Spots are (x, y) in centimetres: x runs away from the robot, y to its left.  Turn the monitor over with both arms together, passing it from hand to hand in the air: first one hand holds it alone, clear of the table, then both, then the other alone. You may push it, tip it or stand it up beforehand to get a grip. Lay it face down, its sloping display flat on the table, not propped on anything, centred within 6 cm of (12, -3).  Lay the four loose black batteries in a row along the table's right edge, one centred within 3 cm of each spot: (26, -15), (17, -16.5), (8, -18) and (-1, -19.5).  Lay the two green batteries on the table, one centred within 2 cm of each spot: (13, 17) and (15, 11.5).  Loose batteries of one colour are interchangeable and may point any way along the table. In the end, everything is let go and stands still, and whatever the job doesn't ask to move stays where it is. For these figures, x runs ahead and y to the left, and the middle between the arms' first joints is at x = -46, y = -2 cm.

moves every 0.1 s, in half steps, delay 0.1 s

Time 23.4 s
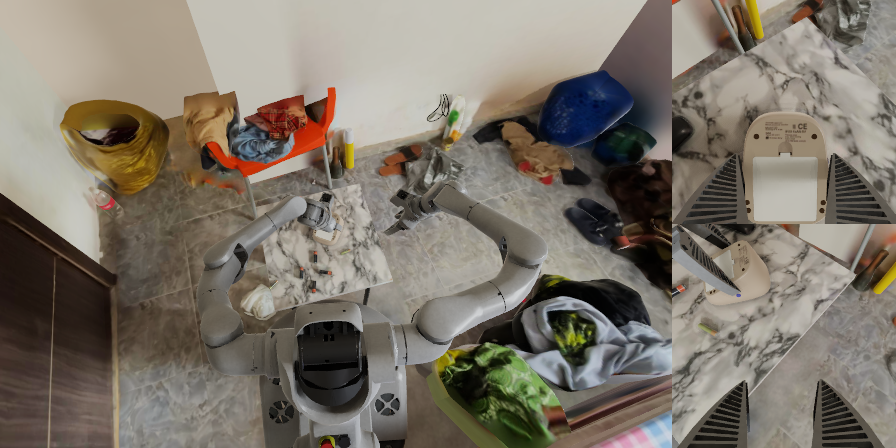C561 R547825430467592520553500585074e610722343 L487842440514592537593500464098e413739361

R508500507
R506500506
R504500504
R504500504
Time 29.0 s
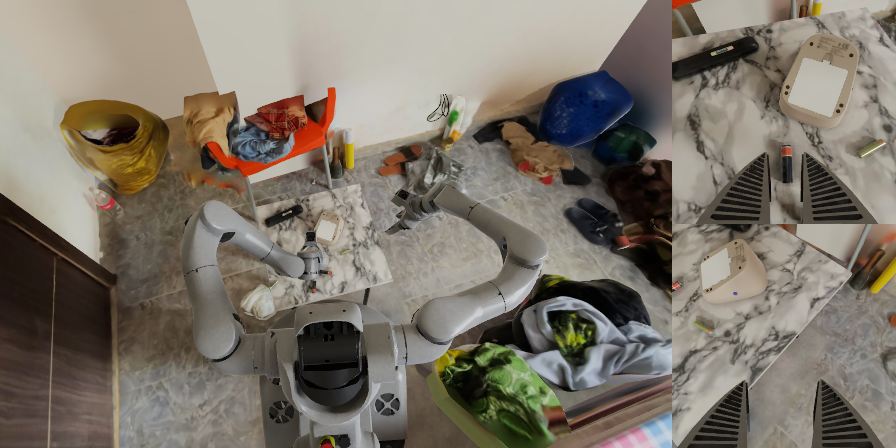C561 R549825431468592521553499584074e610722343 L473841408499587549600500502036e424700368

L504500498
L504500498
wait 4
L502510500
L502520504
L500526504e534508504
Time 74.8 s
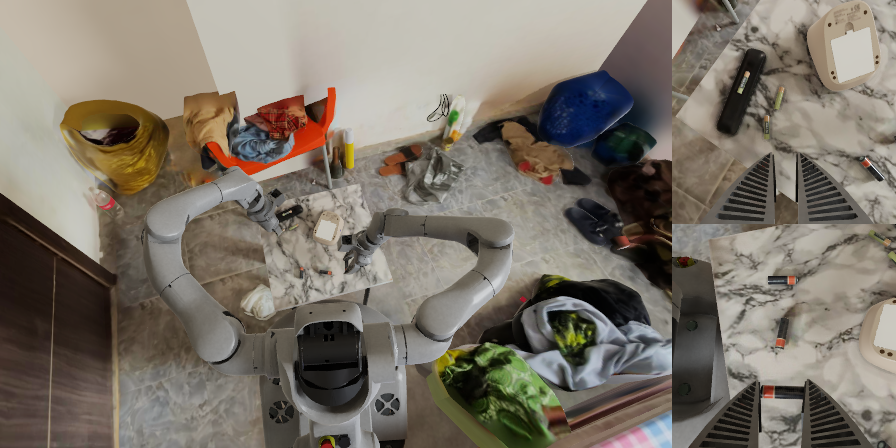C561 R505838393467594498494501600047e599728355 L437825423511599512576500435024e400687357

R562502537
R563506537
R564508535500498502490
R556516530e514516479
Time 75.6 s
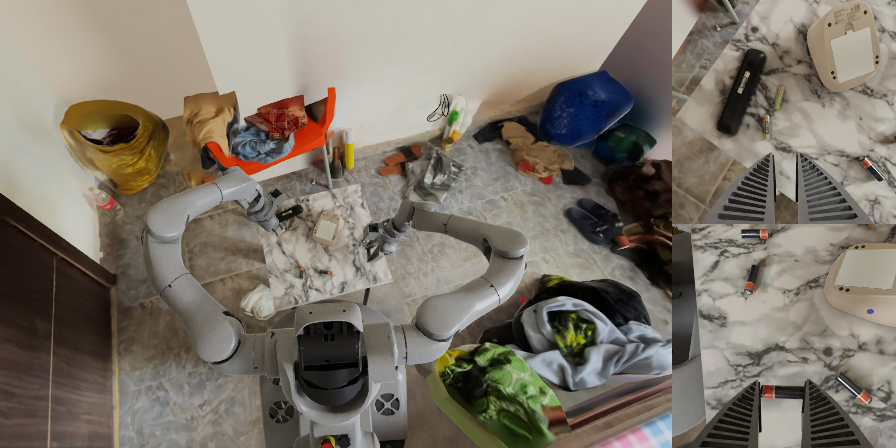C561 R526841406465594498493500600047e605729347 L437825423511599512576500435024e400687357

R516524501
R514524499
R510522497
R506516494
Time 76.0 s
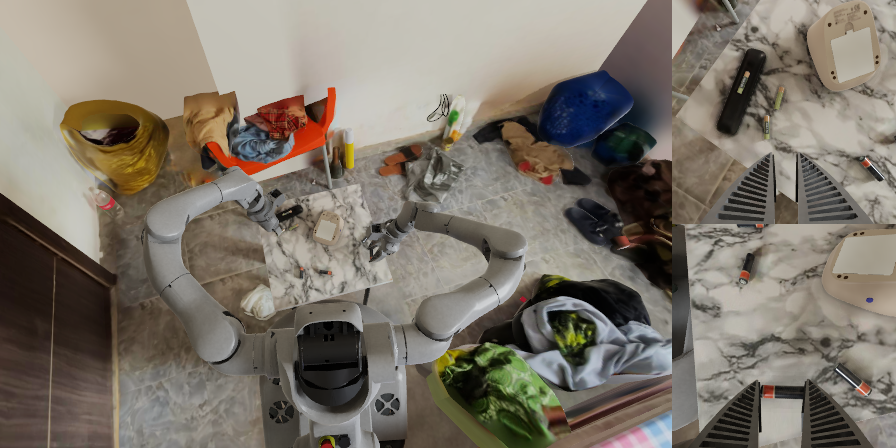C561 R528845407465594498494500600047e605730347 L437825423511599512576500435024e400687357

R504514494
R502516496
R504518496
R504516498
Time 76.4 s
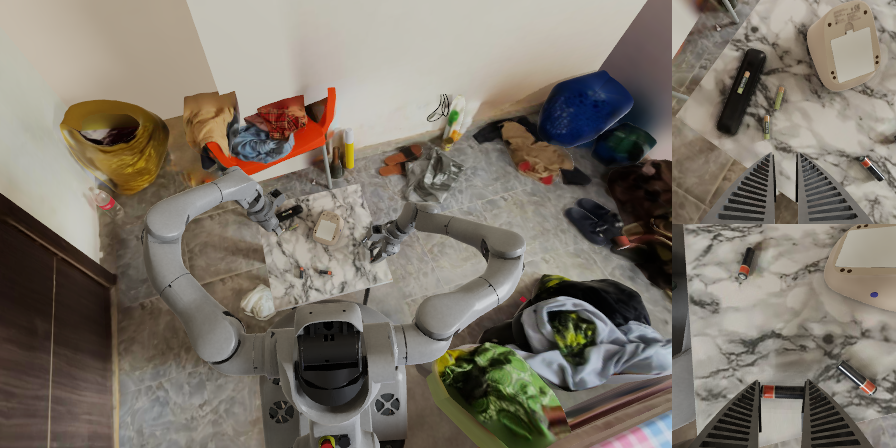C561 R529847407465594497493500600047e605731347 L437825423511599512576500435024e400687357

R502514498
R502512498
R502510498500496498520
R502508498500496498521
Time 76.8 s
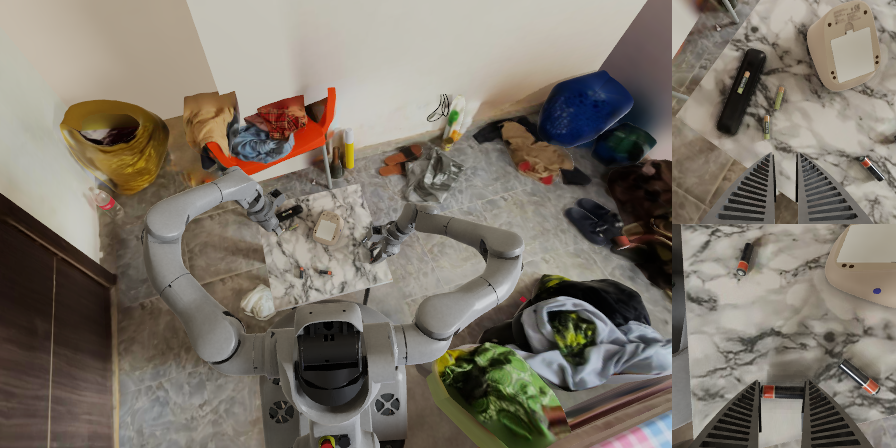C561 R529848407466594497493500600047e605731347 L437825423511599512576500435024e400687357

R500506494500498500519
R502504494
R502504494
R500504496
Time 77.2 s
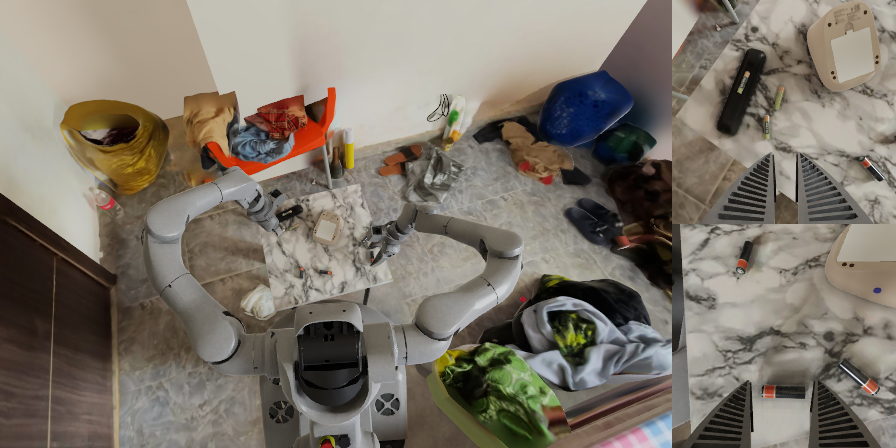C561 R529849407466594498493500600066e604731348 L437825423511599512576500435024e400687357

R500504496
R500504496
R500504496
R500504496
R500504496
R500504498
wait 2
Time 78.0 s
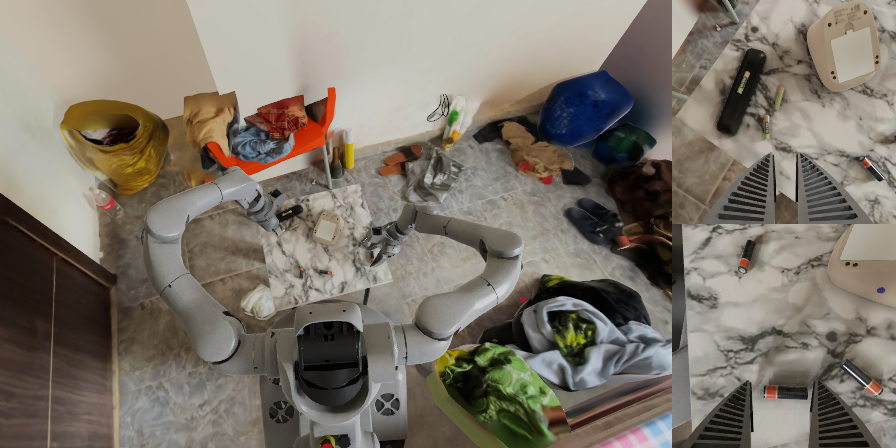C561 R529849407466594497492500600066e605731348 L437825423511599512576500435024e400687357

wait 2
R500484500
R498468500
R482450493498504498500
R465440487498508498500
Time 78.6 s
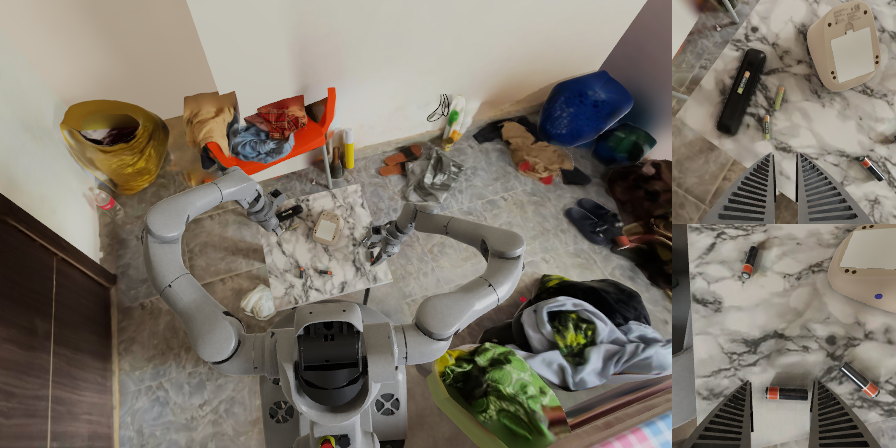C561 R528846406466594497492500600066e605730348 L437825423511599512576500435024e400687357

R443452484500510500500
R437472481502510500500
R436484475500508500500
R434494473498508500471e476522520
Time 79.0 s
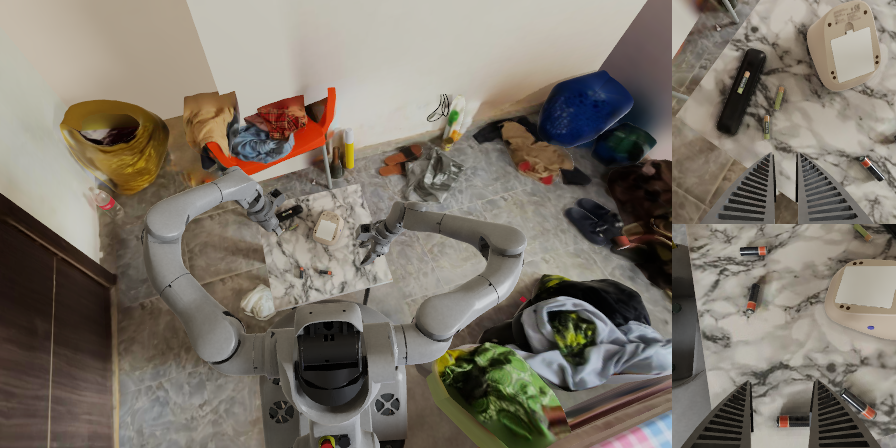C561 R517838403466594500499500600066e603728350 L437825423511599512576500435024e400687357

R432502471498508500471e472530522
R437514459496506500489
R435512463498506500500
R434510469498508500500
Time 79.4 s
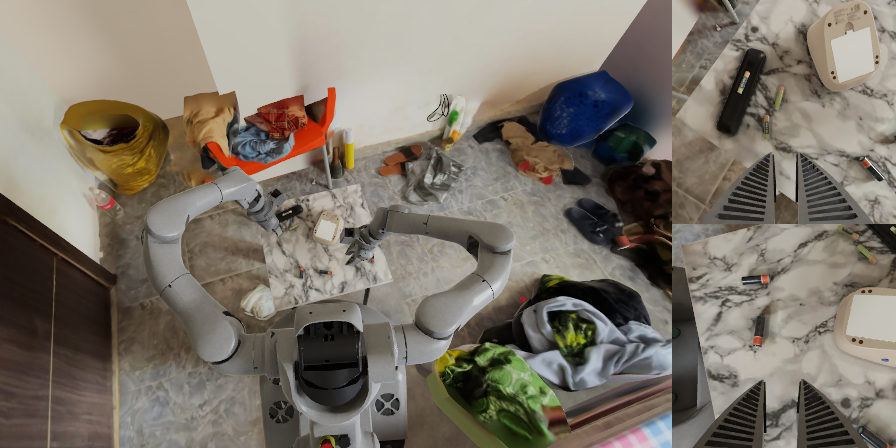C561 R504838399466594502505499600036e598733355 L437825423511599512576500435024e400687357

R444510468496506500500
R462508475
R469508482498504498500
R471506486500506498500
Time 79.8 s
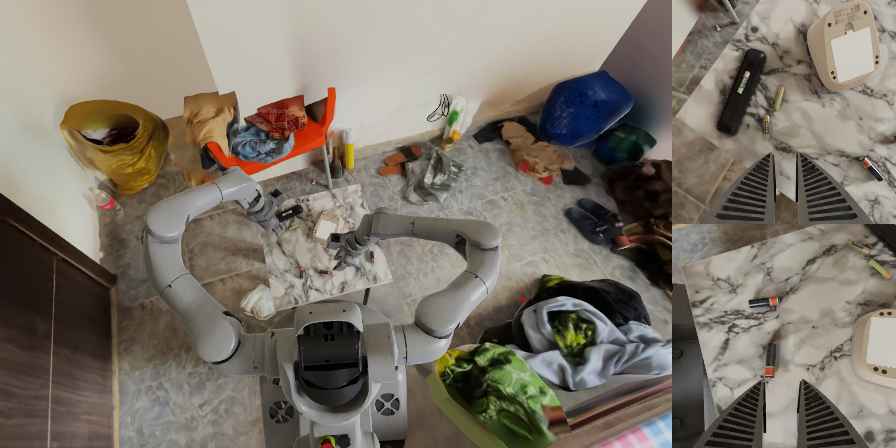C561 R493839395466594503508500600036e591737359 L437825423511599512576500435024e400687357

R475506484498506500500
R481506485
R487506489498504500500
R491502491
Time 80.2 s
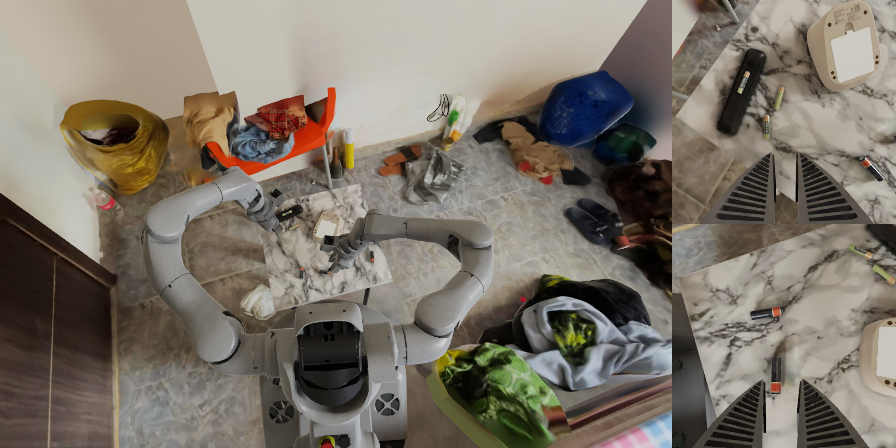C561 R488840393466594504512500599036e588740360 L437825423511599512576500435024e400687357

R493502491
R490502493498502498500
R490502493498504498500
R491502491
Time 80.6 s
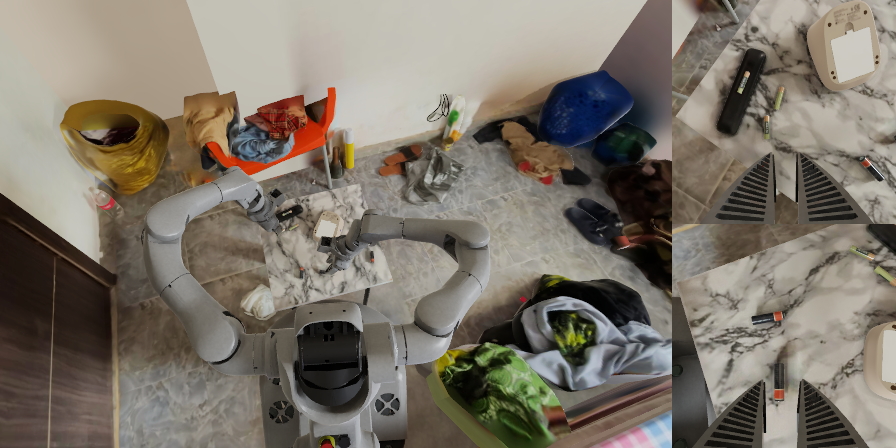C561 R486841392466594505514500599036e586741361 L437825423511599512576500435024e400687357

R493504491500502500500e498492506
R496502494e500490504
R496492504
R498494502
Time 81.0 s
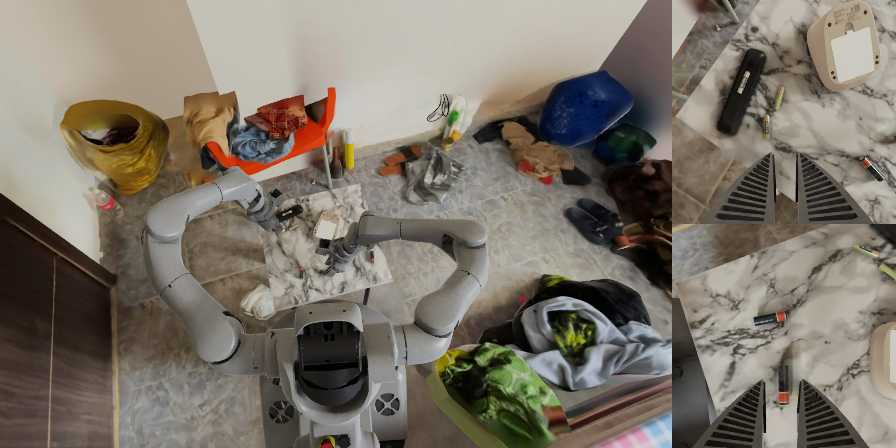C561 R485842391467594505515500599036e585741362 L437825423511599512576500435024e400687357

R498494500
R498494500
R498494500
R498496500
R498496500
R498496500
R498496500
R498496500
R498496498
R498496498
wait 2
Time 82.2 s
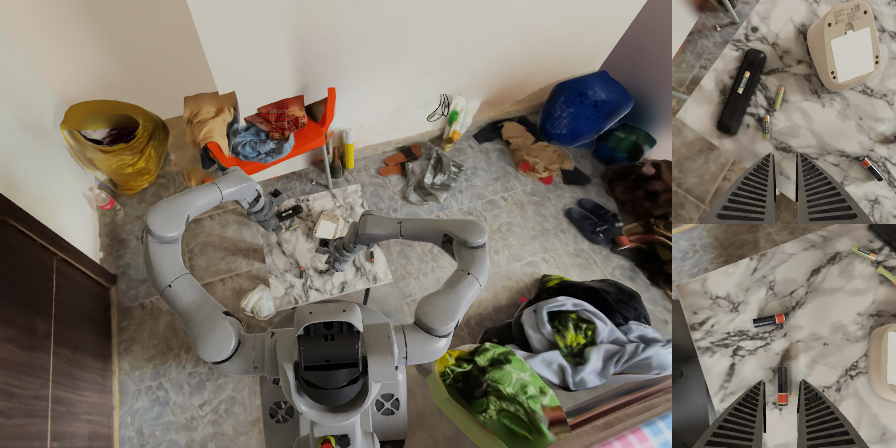C561 R485841391466594505515500599036e585741362 L437825423511599512576500435024e400687357

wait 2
R500514498
R498526500
R498530500
R498520498
R500516498
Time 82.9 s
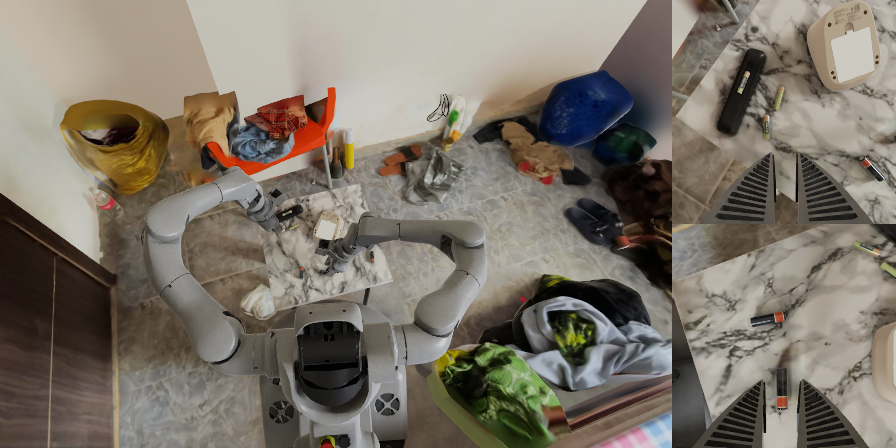C561 R484844391466594505515500599036e584742362 L437825423511599512576500435024e400687357

R500518500
R500518500
R500516498500502500500
R500514498
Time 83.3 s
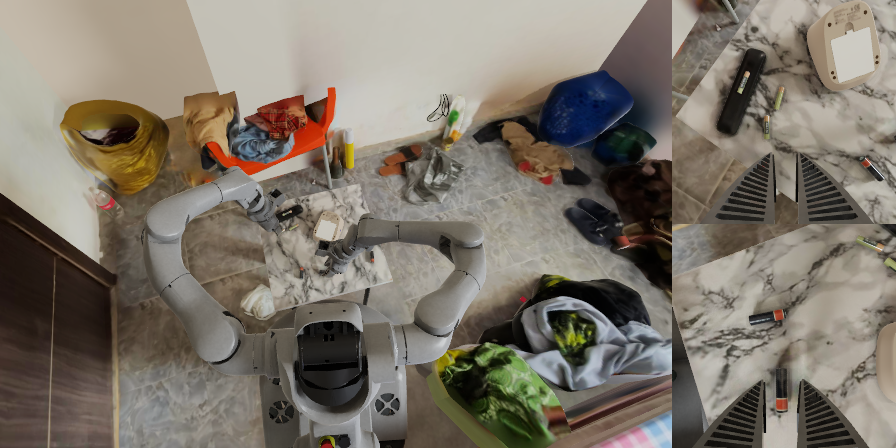C561 R484847392466594505515500599036e584743361 L437825423511599512576500435024e400687357

R498512500500500500493
R498512502500500500493e496498504
R500512500500500500492
R498504504
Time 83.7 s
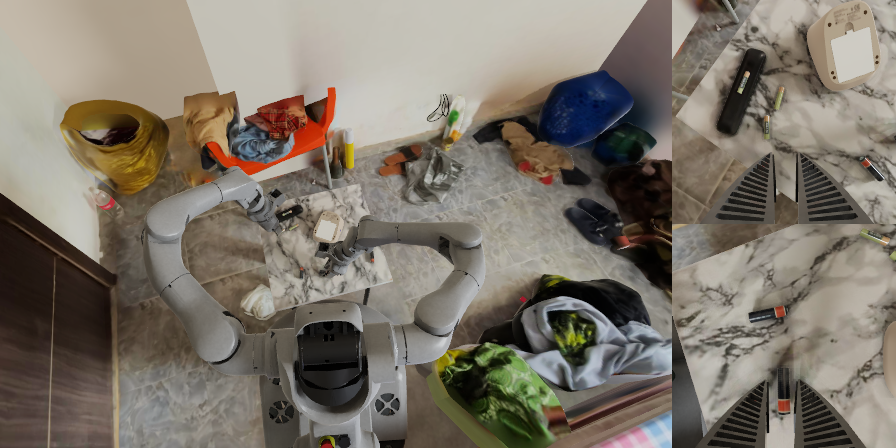C561 R484849391466594505516501599028e583744361 L437825423511599512576500435024e400687357

hold
hold
hold
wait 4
R502502500500500500475
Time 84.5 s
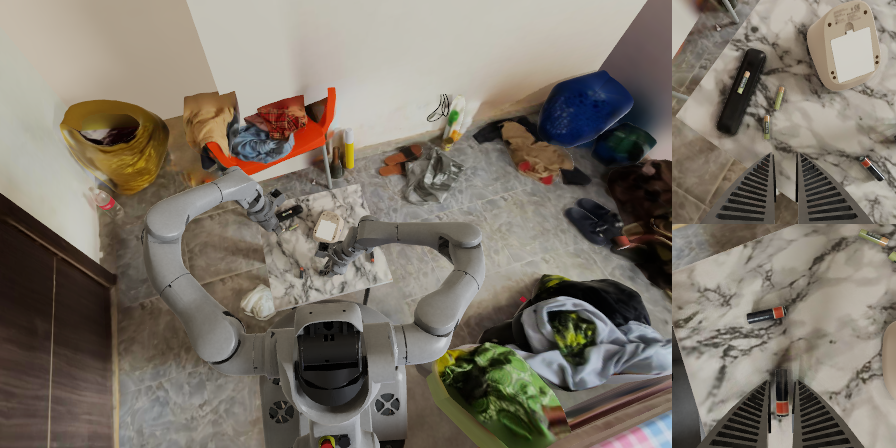C561 R484849392466594505516500599025e583744361 L437825423511599512576500435024e400687357

R502502500500500500475
R502500500500500500488
R502500500500500498489
R502500500500500498489
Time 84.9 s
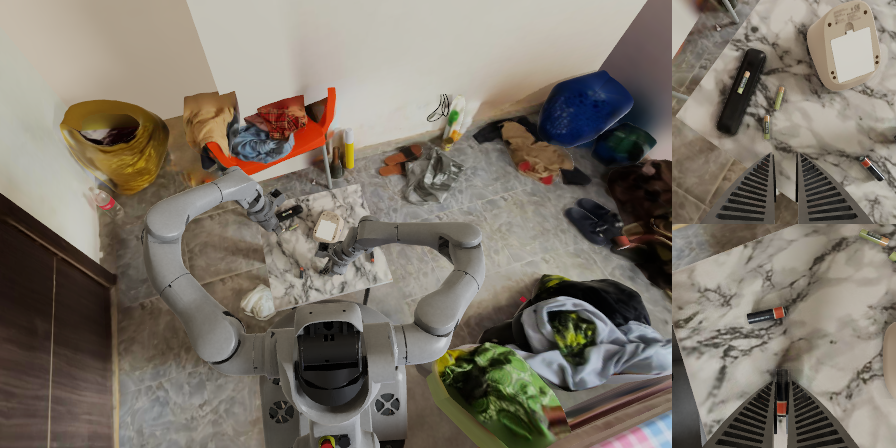C561 R484850391466594505516500599012e583744361 L437825423511599512576500435024e400687357

R502486500
R504470500
R502450502
R504442502
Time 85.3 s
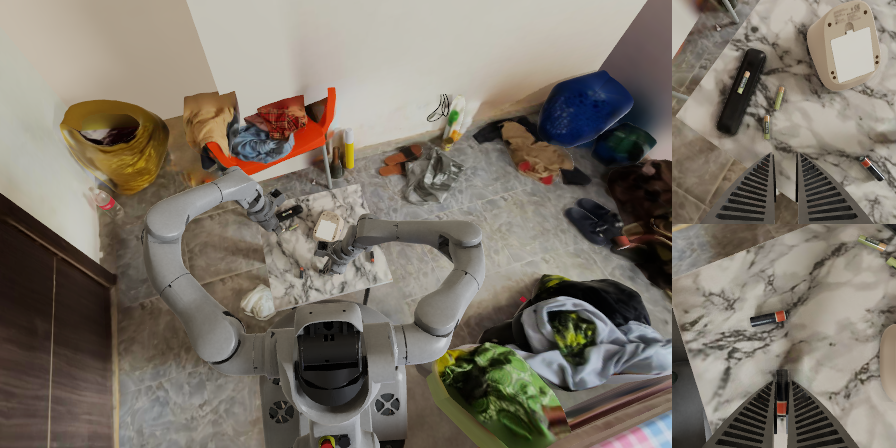C561 R483846391466594505516501599012e583743362 L437825423511599512576500435024e400687357

R504462504
R506488506
R506498502
R504498500
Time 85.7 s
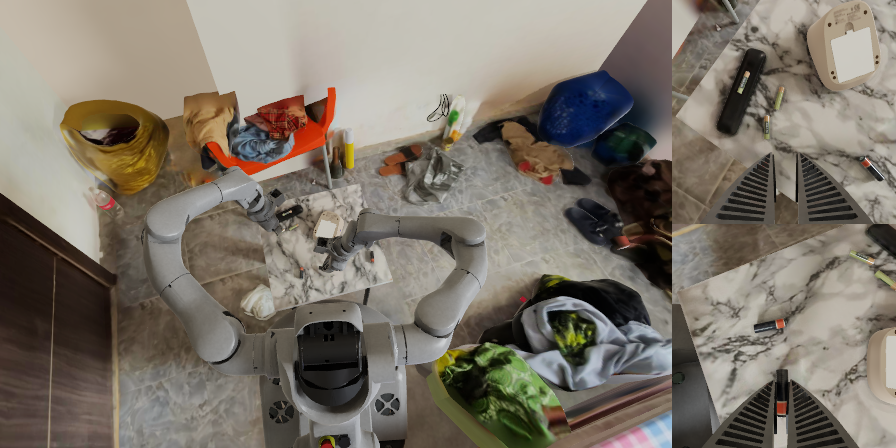C561 R483840391466594505516500599012e584740363 L437825423511599512576500435024e400687357

hold
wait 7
R507494513500506500490
R514486525500510500490
R527482546500514500490
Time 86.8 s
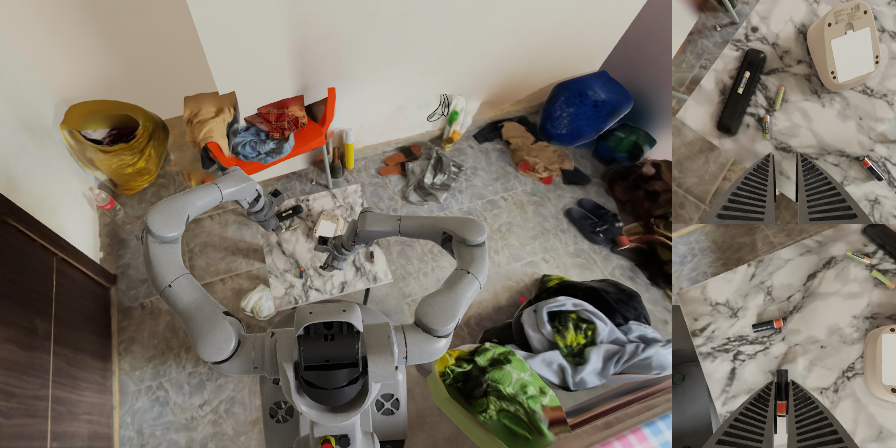C561 R484839392467594506518500598012e584739363 L437825423511599512576500435024e400687357

R536478559500516500490
R525484540500512500490
R525486540500510500490
R532484554500512500490e510476503
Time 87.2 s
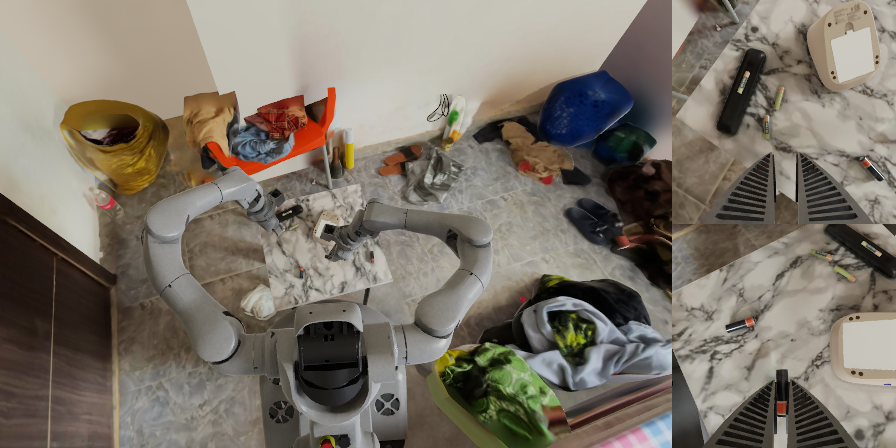C561 R489835401467594508527501596012e586737363 L437825423511599512576500435024e400687357

R537482565502512500490e510474505
R533482565502512500490
R535488569500512500490
R535490567500512500490
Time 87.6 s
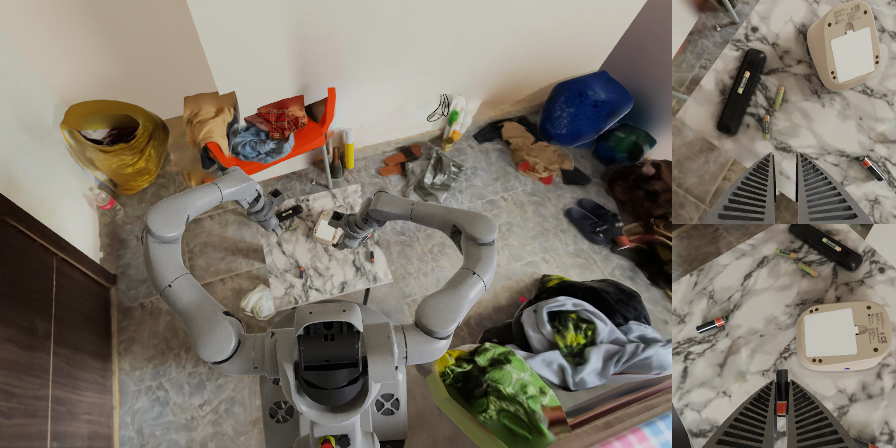C561 R497832413468594511535501594012e588733363 L437825423511599512576500435024e400687357

R533492565502512500490
R533496567502512500490
R533498565502512500490
R533502565502512500490
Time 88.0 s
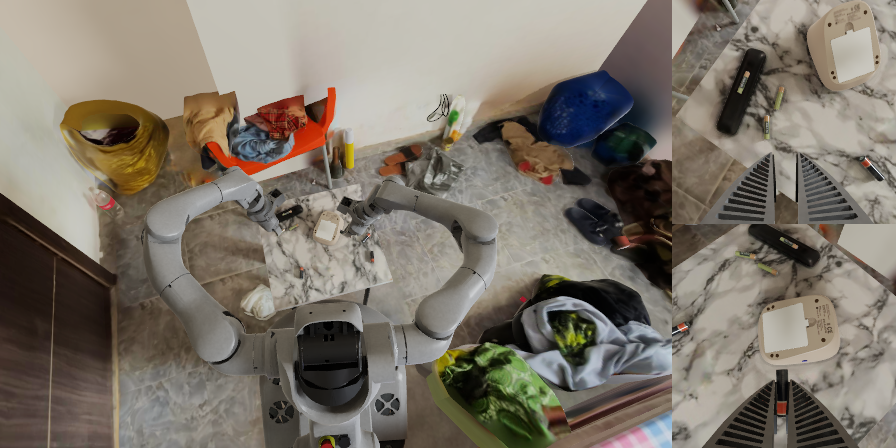C561 R504830426469594514543501590012e587731364 L437825423511599512576500435024e400687357

R535504565502512500490
R534506563500510500490
R532516560500510500490
R532524562502512500490
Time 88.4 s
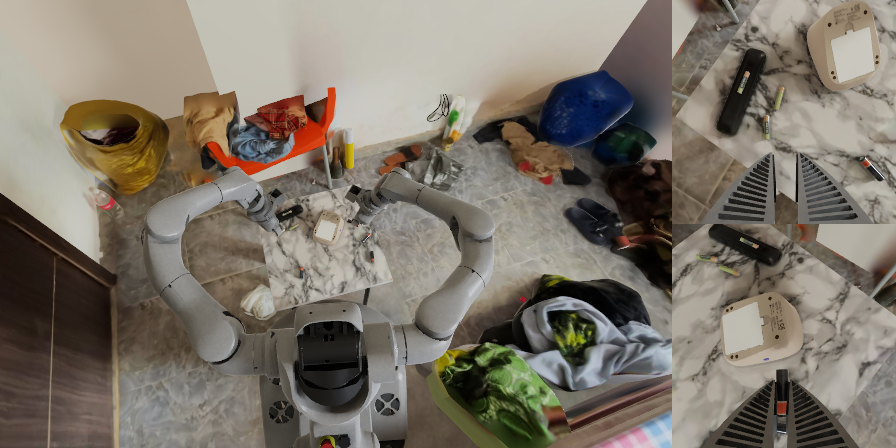C561 R511831438470594516551501586012e585731365 L437825423511599512576500435024e400687357

R530528556502512500490
R523542542500512500490
R516548529500510500490
R513546519500508498490
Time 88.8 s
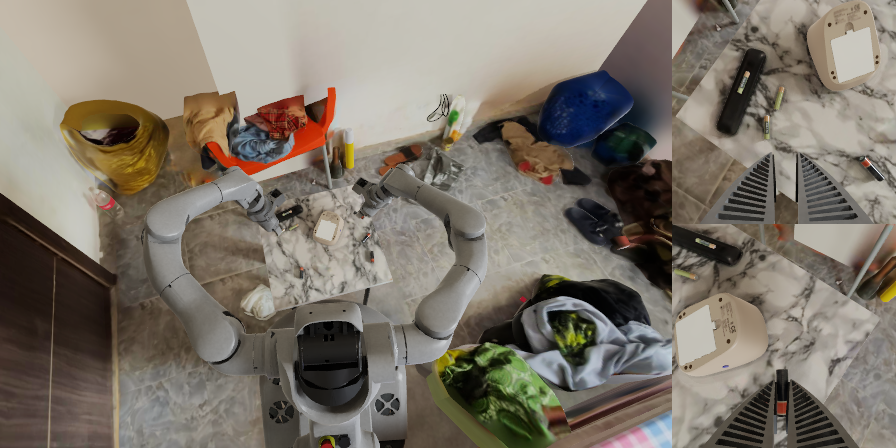C561 R517837449472594520559501581012e581734367 L437825423511599512576500435024e400687357

R507528513
R501524508500504500490
R501526508e488526495
R502528506502504500490e490526495
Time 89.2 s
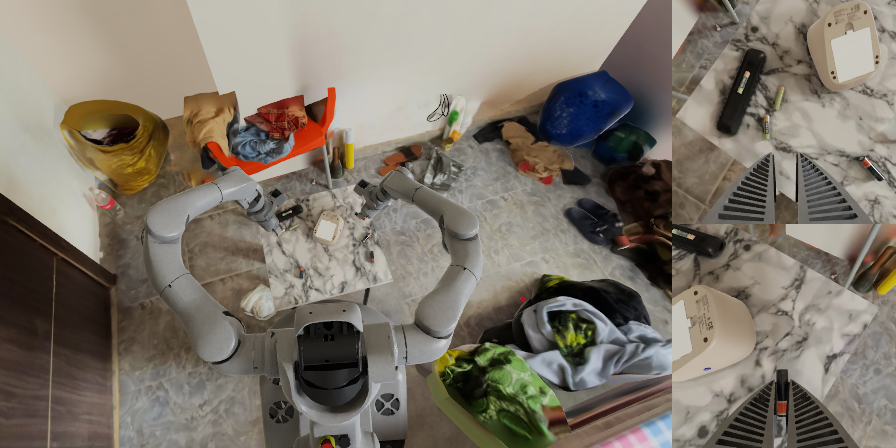C561 R518842451473594521562501578012e579737367 L437825423511599512576500435024e400687357

R504530494
R504520496
R500516500500502500490
R500516500
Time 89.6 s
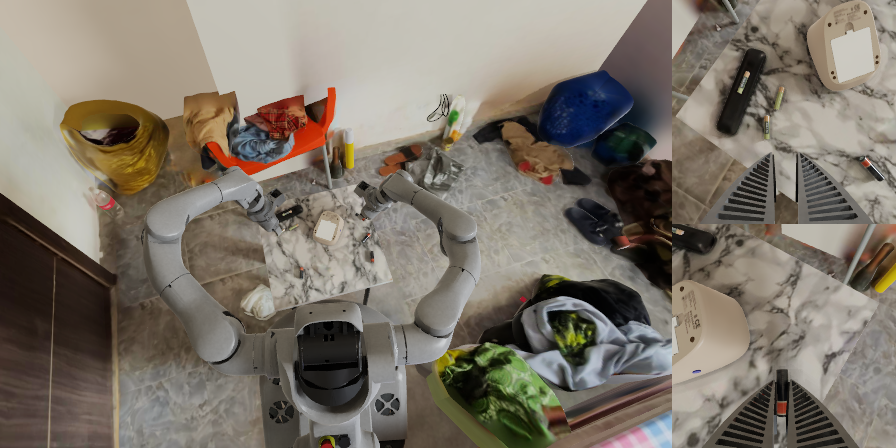C561 R519846452473594522564500577012e578740366 L437825423511599512576500435024e400687357

R498516500
R498514502
R498512502
R498512500500502500490
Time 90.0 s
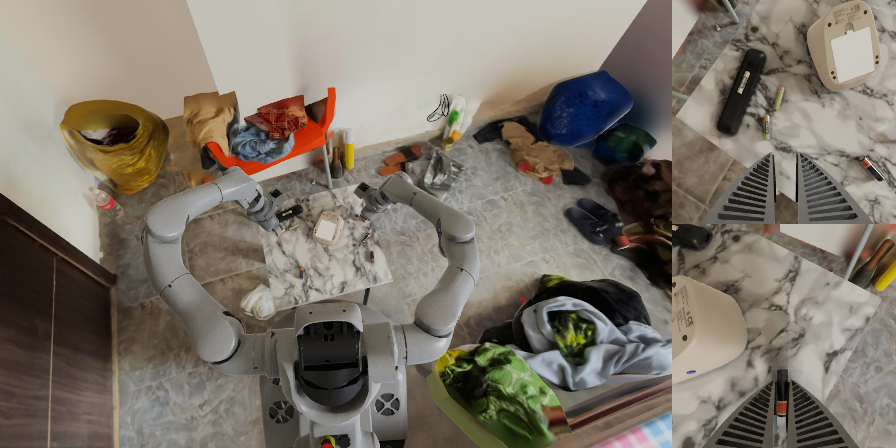C561 R519848452473594522564501577012e577741366 L437825423511599512576500435024e400687357

R500510498500502498519
R500506500500500500519
R498504498500500500515
hold
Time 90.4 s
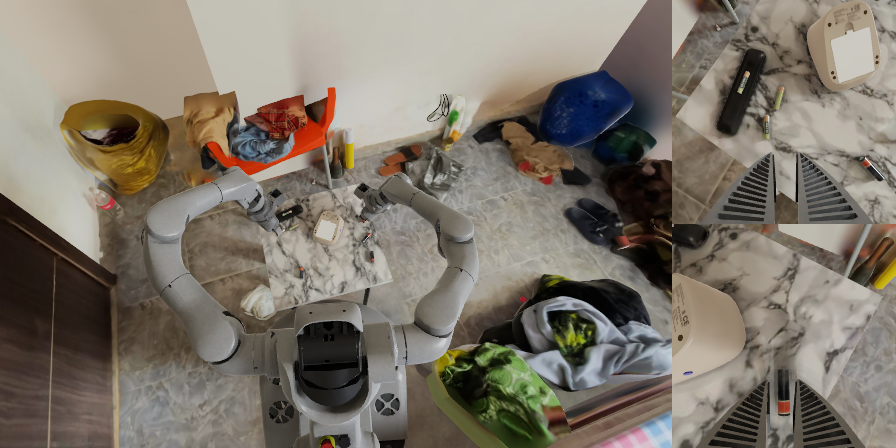C561 R519849452474594522565500576028e577742366 L437825423511599512576500435024e400687357

hold
hold
hold
hold
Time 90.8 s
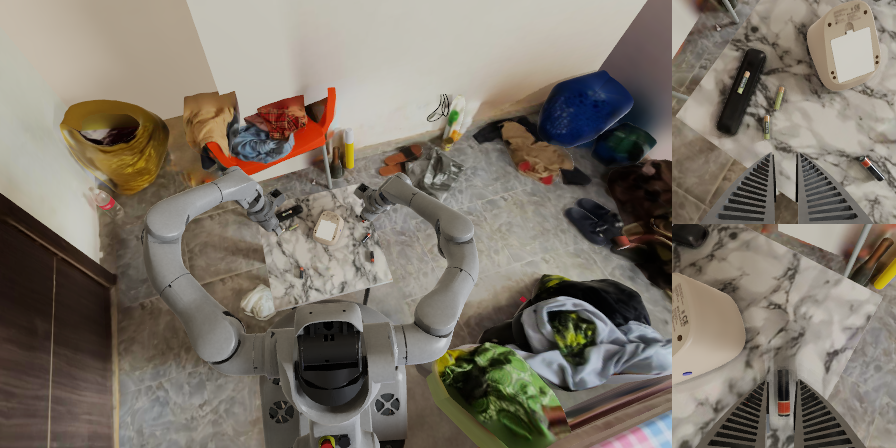C561 R519849452474594522565500576029e577742366 L437825423511599512576500435024e400687357

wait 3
R498482500
R498466500500498500500
R498442498500492502500
R493426491500488502500
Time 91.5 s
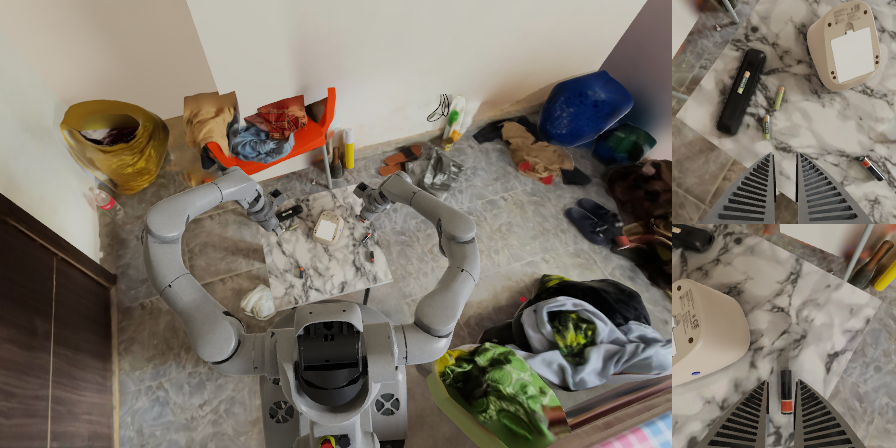C561 R517845451473594521564501577029e578740366 L437825423511599512576500435024e400687357

R480420474504484502500
R463420457504480504500
R457444453502482504540
R455466453502484502540
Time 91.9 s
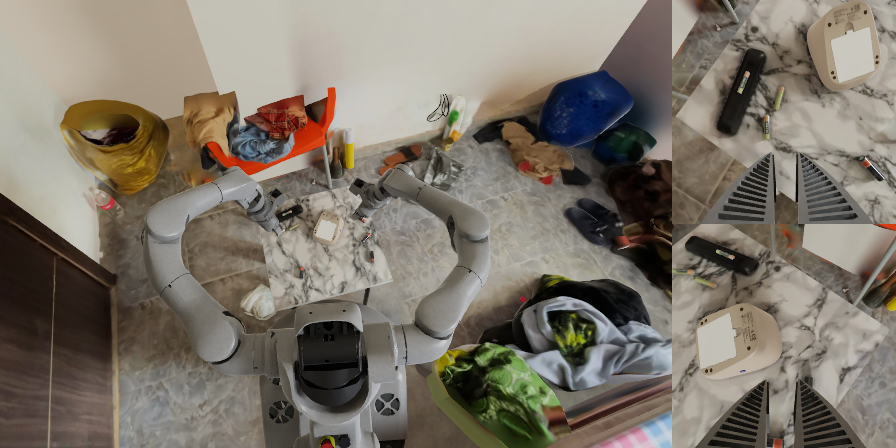C561 R511830444468593519554502584038e584733366 L437825423511599512576500435024e400687357

R457480451502486502525e511506493
R455488451502486502508e509512493
R462504445500486502500
R458504447500486502500
